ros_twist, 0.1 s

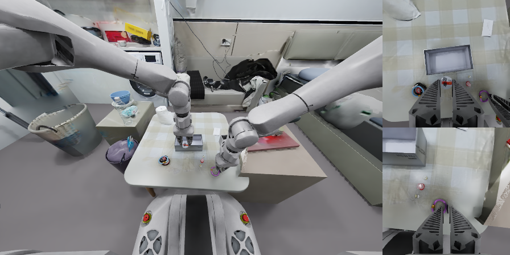R 344 -138 32, 13 1 -99, 6 -100 0, 20. L 460 59 110, 12 -2 -99, -11 -99 0, 38. Base. Camera 45 24 603, 75 0 -66, 0 -100 0

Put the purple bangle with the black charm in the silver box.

right_twist: {linear: {x: 0.006, y: 0.000, z: -0.023}, angular: {x: 0.00, y: 0.00, z: 0.00}}
right_gripper: {position: 0.020}
left_twist: {linear: {x: 0.150, y: 0.024, z: 0.006}, angular: {x: 0.01, y: -0.05, z: 0.02}}
left_gripper: {position: 0.034}
cmd_vel: {linear: {x: 0.000, y: 0.000}, angular: {z: 0.00}}
